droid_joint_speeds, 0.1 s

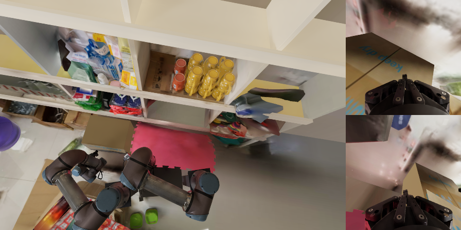R joints 148 -3 99 -209 -120 42, 301 202 338, 61 3 -79, -15 99 -8, 0. L joints 133 19 81 -210 -127 26, 395 600 192, 63 -26 -74, -5 93 -36, 0. Camera 76 -3 1923, 34 -12 -93, -14 -99 7

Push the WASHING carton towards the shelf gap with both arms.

[0.03, 0.10, -0.19, 0.10, -0.01, 0.03, 1.00, -0.01, 0.16, -0.23, 0.04, -0.03, -0.02, 1.00]
